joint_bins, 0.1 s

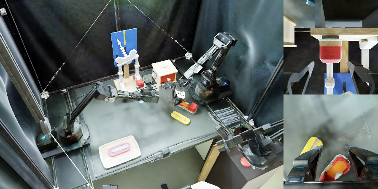R joints 4 -20 62 -1 25 31, -21 -212 52, -2 37 -93, 91 -38 -17, 59. L joints -8 41 -19 69 89 -114, 126 -46 142, 94 -2 -34, 2 100 0, 62. Camera -826 349 1153, 63 -26 -73, -38 -92 0

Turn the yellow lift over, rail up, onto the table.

141 131 121 111 138 166 244 128 128 128 128 128 128 255
